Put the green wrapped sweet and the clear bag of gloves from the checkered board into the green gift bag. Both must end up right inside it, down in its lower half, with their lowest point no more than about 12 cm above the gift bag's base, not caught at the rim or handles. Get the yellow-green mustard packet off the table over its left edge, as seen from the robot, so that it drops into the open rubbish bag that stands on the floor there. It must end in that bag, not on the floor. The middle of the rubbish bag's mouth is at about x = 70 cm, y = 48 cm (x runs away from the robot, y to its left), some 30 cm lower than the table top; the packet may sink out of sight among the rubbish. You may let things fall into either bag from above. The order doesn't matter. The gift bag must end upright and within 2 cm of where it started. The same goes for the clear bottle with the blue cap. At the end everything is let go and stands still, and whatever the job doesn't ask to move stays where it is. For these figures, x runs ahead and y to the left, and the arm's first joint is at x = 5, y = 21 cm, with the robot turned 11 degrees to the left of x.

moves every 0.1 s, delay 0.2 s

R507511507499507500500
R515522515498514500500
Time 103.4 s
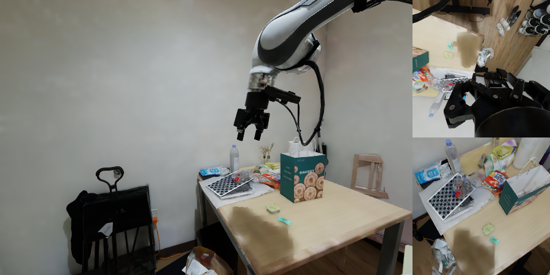C509 R537527376481598508417489445088e624448278

R517524518498515500500
R520529522498518499500
R521531524498520499500
R518526521499518499500
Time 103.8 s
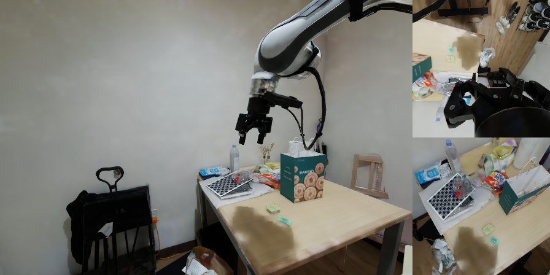C509 R541533380483598507411488456088e623447279

R520528523499519499500
R522530524499520499500
R520526522500518499500
R522528523499519498479
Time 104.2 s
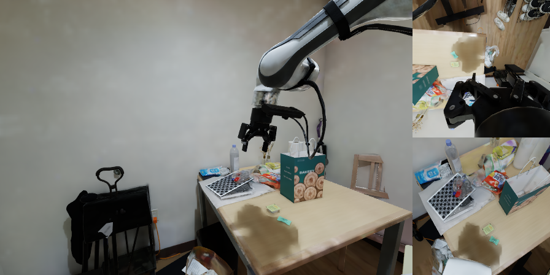C509 R547542385484598508405487473088e620447283

R523530525499520498479
R521526522499518498481
R522529524499519498492
R523530525499521498500
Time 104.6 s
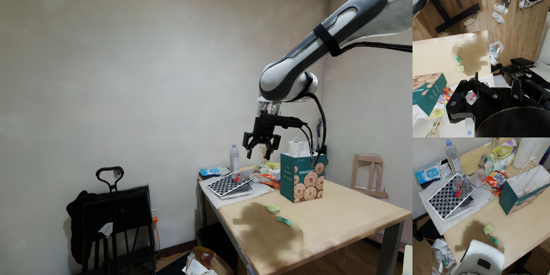C509 R553550391486599508401487492067e618447287

R520526522500518498500
R522529524499519497500
R523531525499520497500
R521526522499518498500
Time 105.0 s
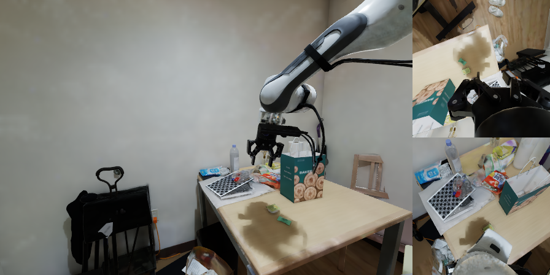C509 R558558396488599508401488508068e615448292

R522528525499519498500
R523530526499520498500
R519525524499518498500
R520527526499518498500
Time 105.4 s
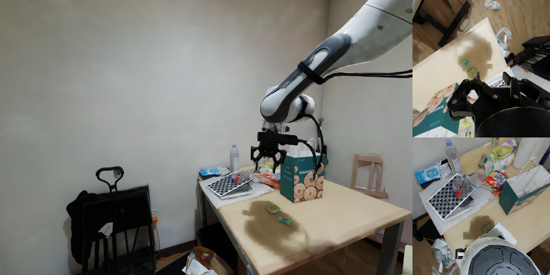C509 R565568402491599508405489529068e613449300

R521529529498520498500
R518525527499518498500
R520528529498519498500
R520531530498520498500
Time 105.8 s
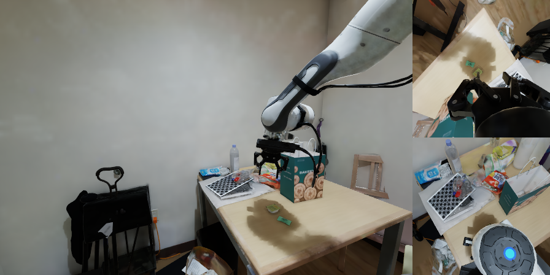C509 R571576407493600507412491546068e611451307

R517527527499517498500
R517530527499519498500
R517533527498520498500
R515529524498518498500
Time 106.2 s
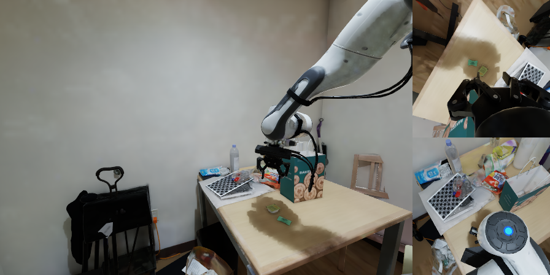C509 R576585413495600506421493561068e608454315

R514533525498519498500
R514537525498520499500
R511533522499518499500
R509536520498519499500
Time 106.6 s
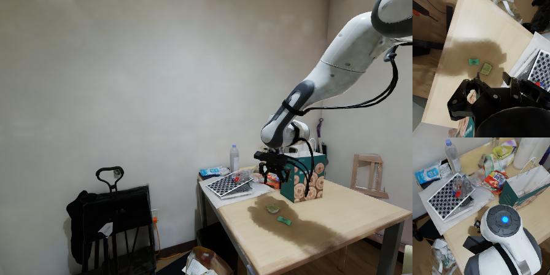C509 R581594417498600504434496575068e606458323

R507536518498519500500
R504534517498519500500
R502525514499514501500
R500522512500512501500
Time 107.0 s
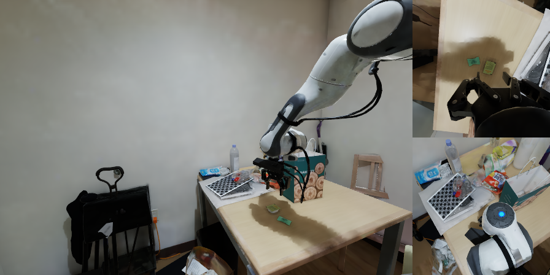C509 R585605420500600502448499585068e603463331

R499518510500511501500
R499516509500510500500
R498514508500509500500
R498513508500508500500
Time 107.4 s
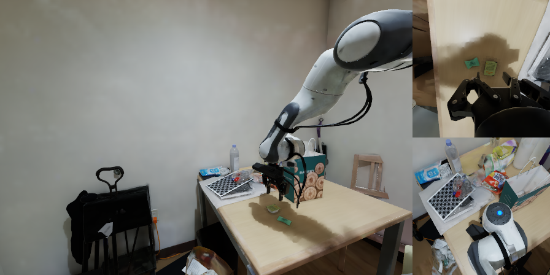C509 R586611421500600501456500590068e602467335

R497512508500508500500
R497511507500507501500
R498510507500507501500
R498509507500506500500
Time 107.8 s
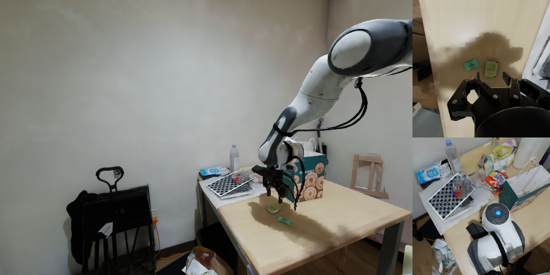C509 R586615422501600500462500592068e601469337

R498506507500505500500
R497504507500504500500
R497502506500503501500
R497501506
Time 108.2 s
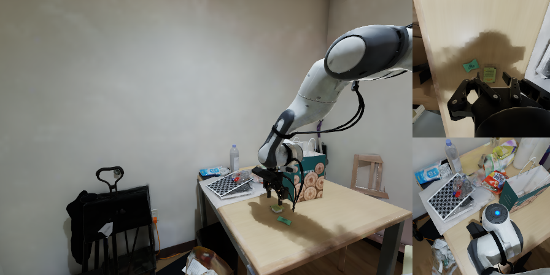C509 R586617422501600499465501594068e600471339

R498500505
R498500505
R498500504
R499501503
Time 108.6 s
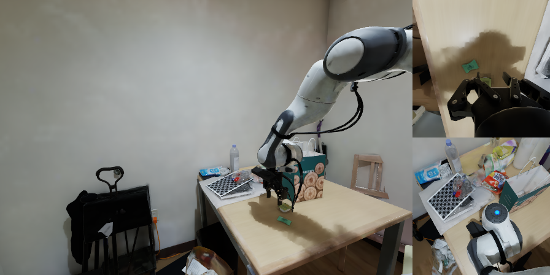C509 R586617423500600500466501594068e600471339

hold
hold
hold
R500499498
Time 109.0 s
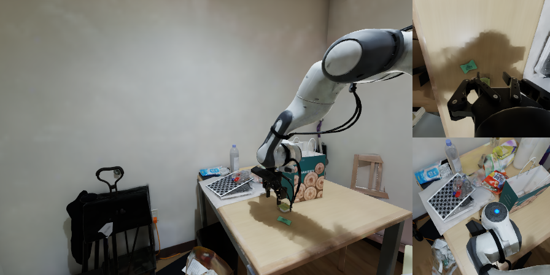C509 R585617424500600500467500594068e599472340

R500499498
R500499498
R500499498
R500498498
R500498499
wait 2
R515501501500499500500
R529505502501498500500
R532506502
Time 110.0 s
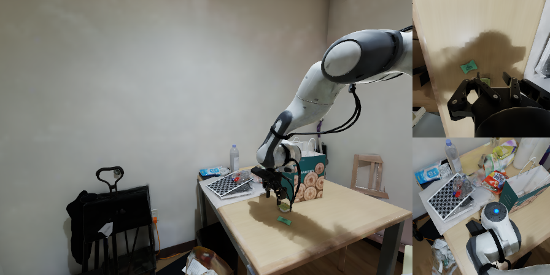C509 R585617424500600499467501594068e600472340

R535512501500497500500
R533517501501496500500
R529519501501496500500
R524520501501496501500
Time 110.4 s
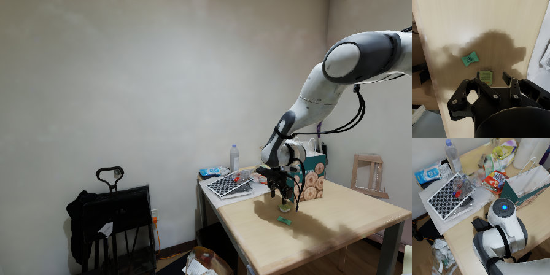C509 R595618425501600499466502594068e602472341

R516516502502497501500
R509516502502498501500
R502515503503498501500
R499516503503498501500
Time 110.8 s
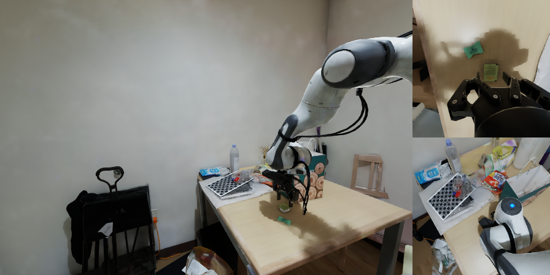C509 R602622424501600497464503593068e604474344

R499516503503499501500
R499516503
R499516504
R499515504
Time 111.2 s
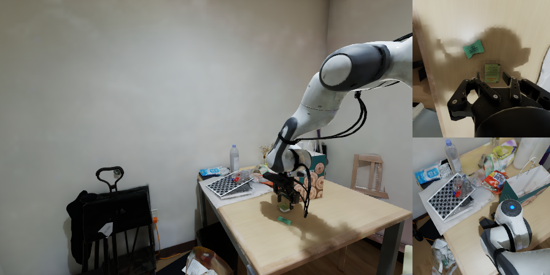C509 R602626424502600498464503593068e603476345

R499512505502498502500
R499510506502498502500
R499507506502499502500
R499506506503499501500
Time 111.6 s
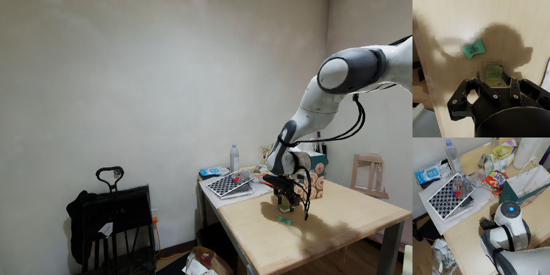C509 R602628423502600498464503593068e603477346

R499505506502499501500
R499505505502499501500
R499505504
R500504503
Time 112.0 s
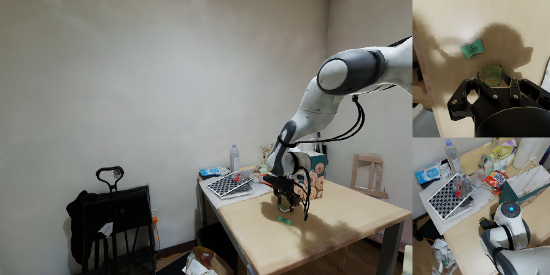C509 R602629424501600498463502593068e603478347

R500502502
hold
hold
hold
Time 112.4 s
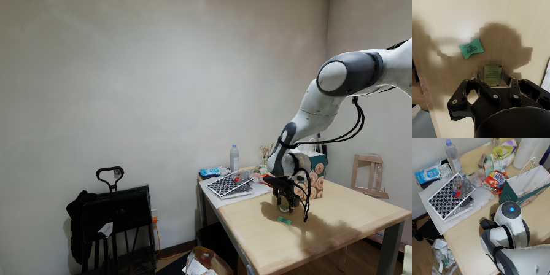C509 R602630425500600499463501593068e604478347

hold
hold
hold
R501499499500500500460
R501499499500500500460
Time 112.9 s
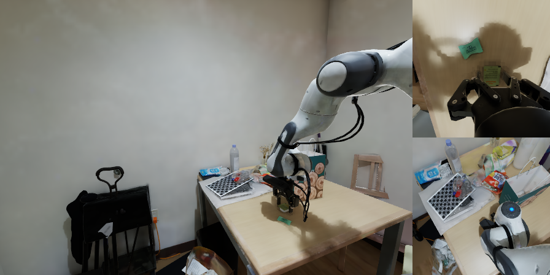C509 R601630425500600500463500593068e604479348

R501499499500500500460
R500499499500500500460
R501499499500500500460
R501500498500500500462
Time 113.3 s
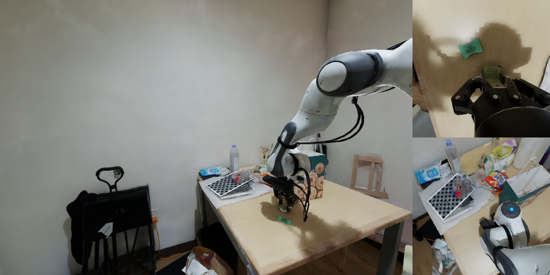C509 R601630425500600500463500593038e604479348

R501500498500500500462
R501500498500500500462
R501500498
R501500498
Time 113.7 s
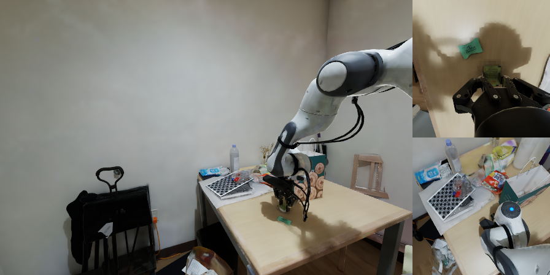C509 R602630425500600500463500593038e604478347

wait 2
R490483496500495500490
R479467494500490500490
R461454491500485500490
R448445487499482500490
R444453483499482499490
R448464482499484498490
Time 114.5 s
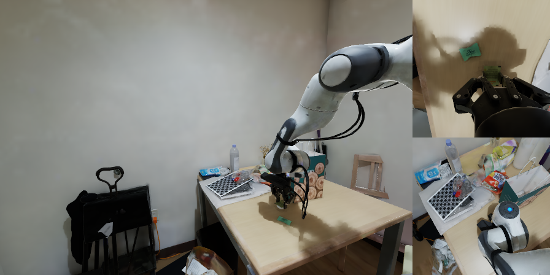C509 R593622426499600501453498588038e602474343

R454477482498485498490
R471487486498490497490
R472494488498490497490
R469497489499489497490
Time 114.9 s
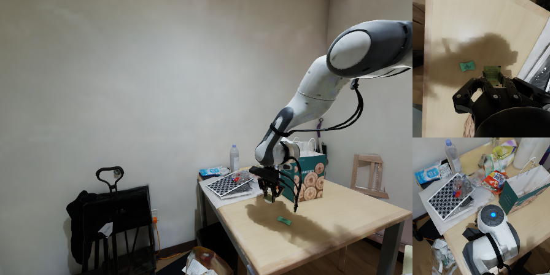C509 R576613422498600501440498580039e599469337

R461499489499488497490
R468498492499490497490
R466499494499490497490
R464500497499489497490
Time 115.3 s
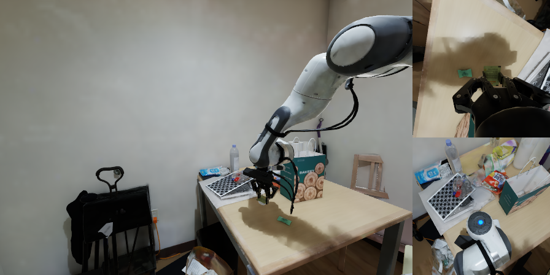C509 R566613418498600501432498574038e596469336

R458501497499488497490
R466502500499490497490
R464504500499490497490
R462506500499489497490
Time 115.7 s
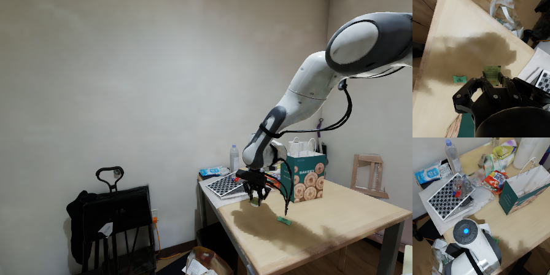C509 R557613415498600501426498567038e593470335

R457506499499487497490
R466506500499490497490
R464506500499490497490
R462506500500489497490
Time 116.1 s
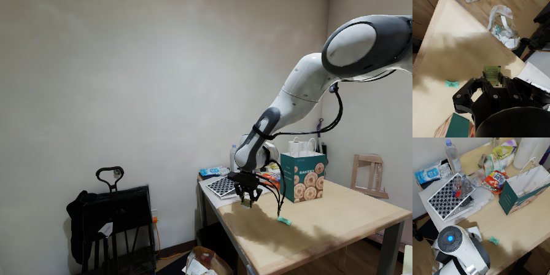C509 R544614413497600500419498559038e589472335

R456506500500487497490
R464505501500490496490
R463506500500490496490
R461506500500489496490
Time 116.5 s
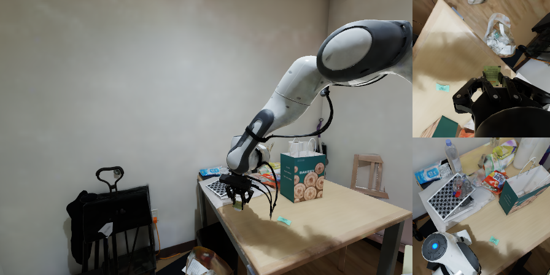C509 R533615411497600500413497550038e585474335

R456506499500488496490
R464506501500490497490
R462506501500490497490
R461507501500489497490
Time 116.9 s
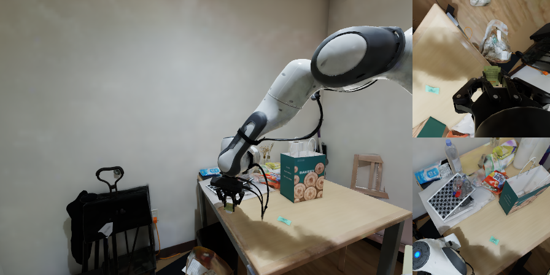C509 R521615408497600500409497541038e581478335

R456507500500488496490
R464507501500490496490
R463507501500490496490
R465507502500490496490
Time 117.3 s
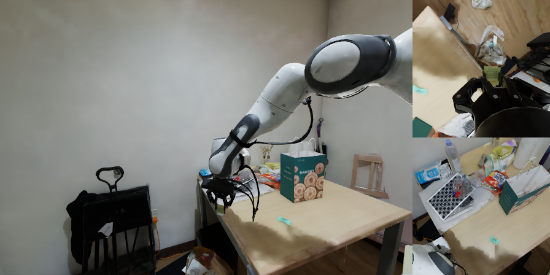C509 R510616406497600500405497532038e577481335

R466507503501491496490
R468506503501492497490
R475506503501493497490
R479506503501494496490
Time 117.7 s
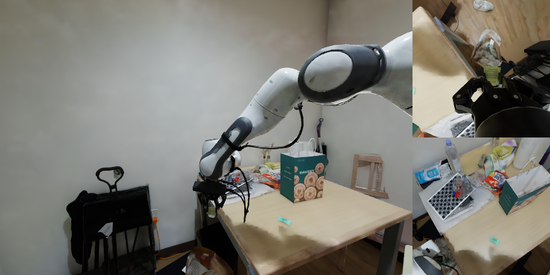C509 R501617405497600499403498524038e573485336

R483505504501495496490
R485504504501495496490
R486504504501496496490
R487504504501496496490
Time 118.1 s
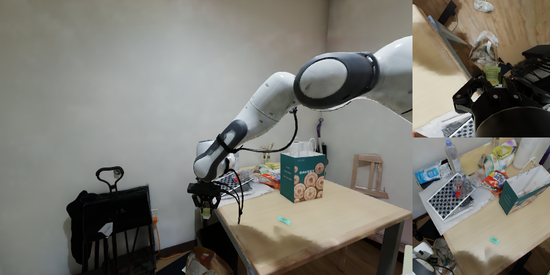C509 R496617404497600499402497519038e571488336

R488504504501496497490
R488504503501496497490
R491504503501497497490
R493504503501498496490
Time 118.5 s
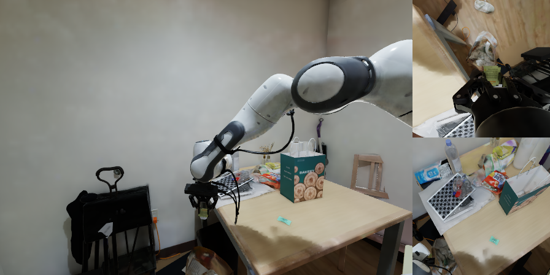C509 R493618404497600499401497516038e570490336

R496503504501498496490
R497503504501499496520
R498503504501499496520
R498503504501499496520
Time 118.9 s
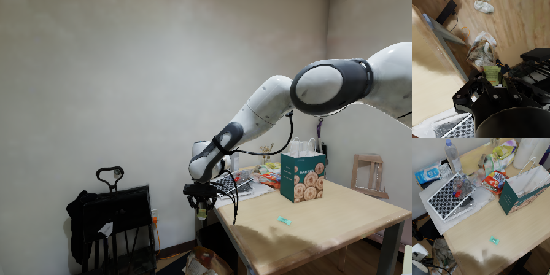C509 R492618404497600499401497515038e569491336

R497503504501499497513
R498502503
R499502502
hold
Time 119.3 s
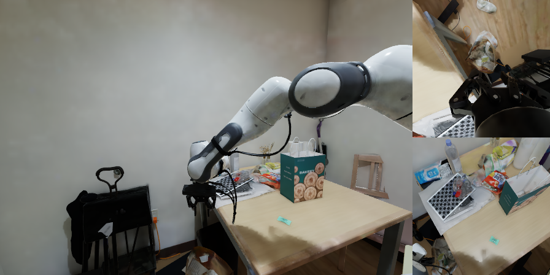C509 R491618405500600499401500513058e569493337

hold
hold
R502499500
hold
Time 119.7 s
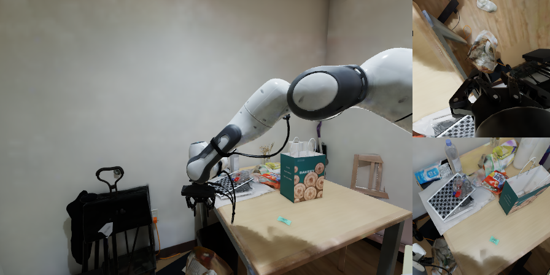C509 R491619405500600500401500514058e568493337

hold
hold
R501499499
R501499499
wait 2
R501499499
R501499499
R501499499
R500499499
R500499499
R501499499
R501499499
R501499499
R515496499500496500500
R530494499500492500500
R538492500500490500500
R546491501500488501500
R549490501500486502500
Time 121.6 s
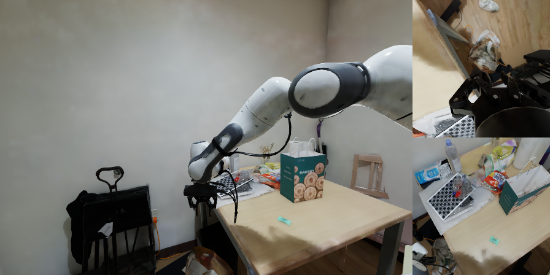C509 R496618405502600499401502510058e570490336

R551490499501485502500
R537491497501488502500
R536491495500488502500
R536491494500486502500
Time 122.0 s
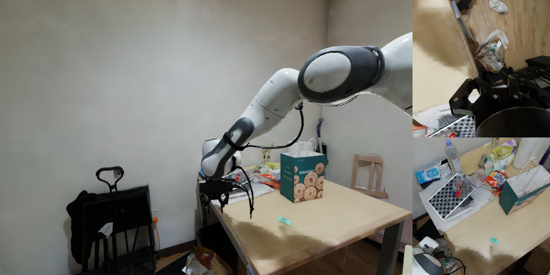C509 R511616407503600500400503499058e576483336

R541491496500485503500
R532493498501488503500
R534493499501488503500
R536493498501487503500
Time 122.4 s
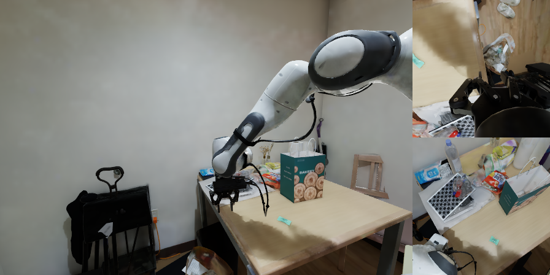C509 R522614406503600499401502488058e582477335

R541493498501485503500
R531494499501488502500
R533494499501487502500
R534494500502486502500
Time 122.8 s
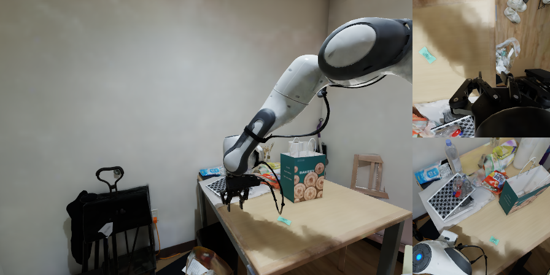C509 R534613406502600498402502478058e588473335

R539495500502485503500
R531495501502488503500
R533496501501488503500
R534496501501486502500
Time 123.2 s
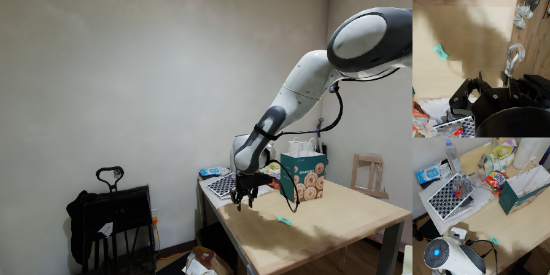C509 R546613406502600499405502468058e593469334

R539497501502485502500
R529497502502488503500
R531499502502488503500
R533500502502486503500
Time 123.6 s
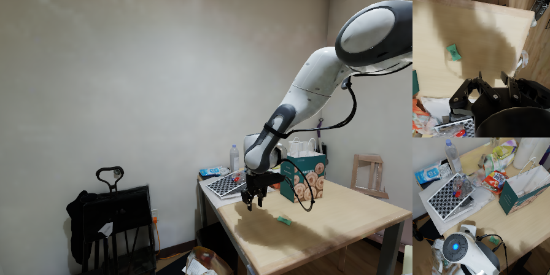C509 R558613405502600498409501458058e598467333

R538502503502485502500
R529501504502488502500
R530502504502488502500
R531504505502487502500
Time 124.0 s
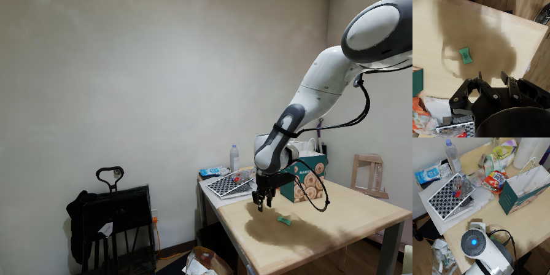C509 R569614405502600498414501448058e603465333

R532505505503486503500
R529504505503488503500
R524505505503489502500
R518504505502490502500
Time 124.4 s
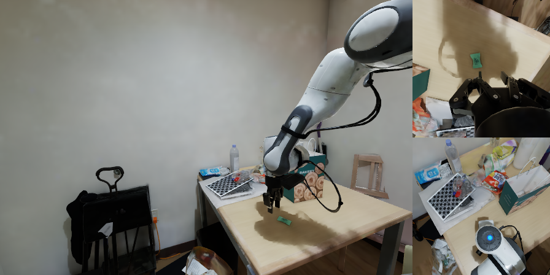C509 R578616405502600498419500441058e606465334

R513504506502491502500
R510503507503492502500
R507503507503493502500
R506504507503494502500
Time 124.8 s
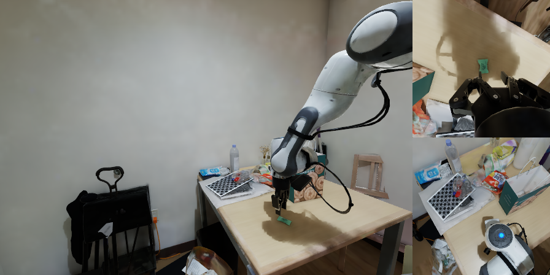C509 R586618404502600497424500435058e609465335

R505504507502494502500
R505504508502494502500
R505504509503494502500
R503504509503495502500
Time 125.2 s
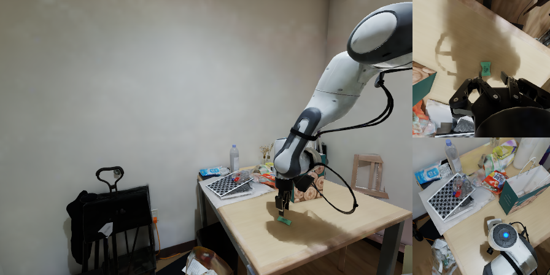C509 R589619404502600497427500432058e611465335

R500504509503496502500
R498504509502497502500
R497503509502497502500
R497503509502497502500
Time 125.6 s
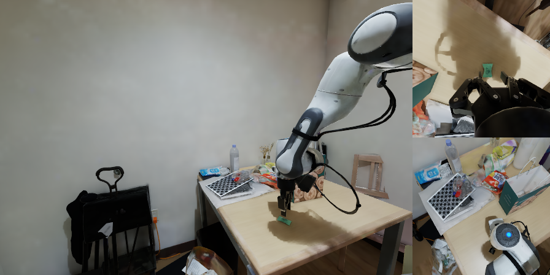C509 R591619404502600498428500431058e611465335

R497503509502497502500
R497503508502498502500
R497503507
R498502505
